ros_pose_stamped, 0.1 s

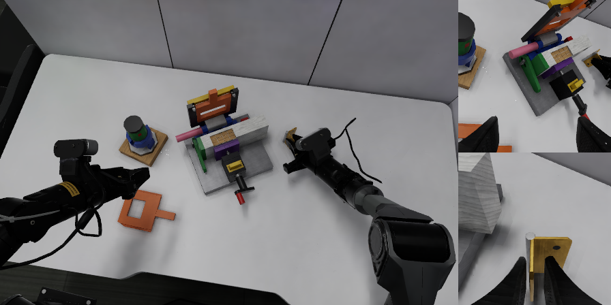R 498 -147 43, 65 57 -49, 66 -76 -1, 13. L 287 177 233, 62 -39 -68, -4 -89 46, 60. Camera 101 -46 870, 38 6 -92, 16 -99 0
right_pose: {position: {x: 0.4976, y: -0.1472, z: 0.0435}, orientation: {x: -0.810, y: -0.300, z: -0.471, w: 0.179}}
right_gripper: {position: 0.0130}
left_pose: {position: {x: 0.2873, y: 0.1770, z: 0.2332}, orientation: {x: 0.916, y: 0.058, z: 0.323, w: 0.232}}
left_gripper: {position: 0.0597}

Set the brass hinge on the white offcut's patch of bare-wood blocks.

right_pose: {position: {x: 0.4999, y: -0.1434, z: 0.0434}, orientation: {x: -0.810, y: -0.303, z: -0.471, w: 0.176}}
right_gripper: {position: 0.0118}
left_pose: {position: {x: 0.2872, y: 0.1769, z: 0.2331}, orientation: {x: 0.916, y: 0.058, z: 0.324, w: 0.232}}
left_gripper: {position: 0.0596}
